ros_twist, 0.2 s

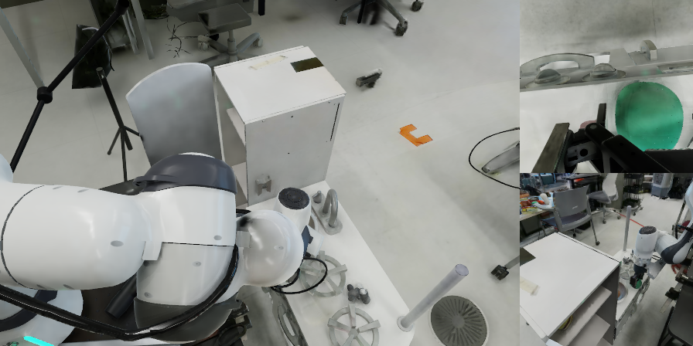R 526 48 31, -4 1 -100, 1 100 1, 79. Camera 312 -354 1029, 21 58 -78, 94 -34 0

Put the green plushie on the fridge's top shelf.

twist: {linear: {x: 0.002, y: -0.003, z: -0.001}, angular: {x: -0.01, y: -0.01, z: 0.01}}
gripper: {position: 0.037}
